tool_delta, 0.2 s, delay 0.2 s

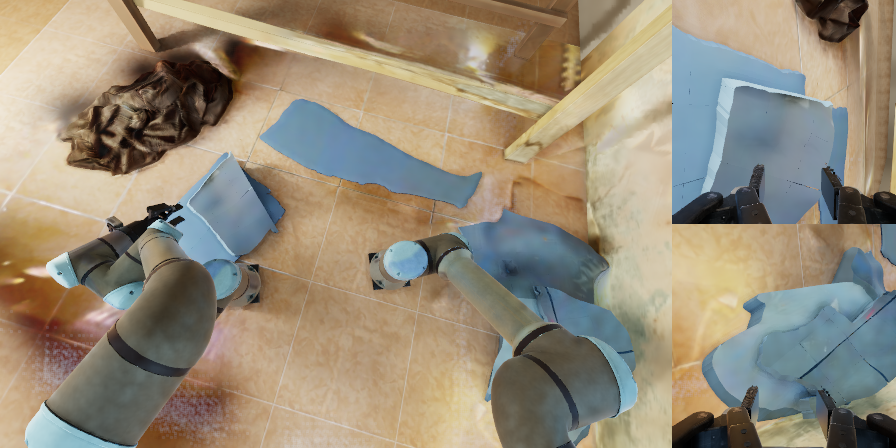R 614 609 -428, 22 85 48, 36 -53 77, 50. L -468 816 296, 41 57 71, 27 -82 51, 50. Camera 980, 5 95 31, 100 -5 0

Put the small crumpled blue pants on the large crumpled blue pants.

done
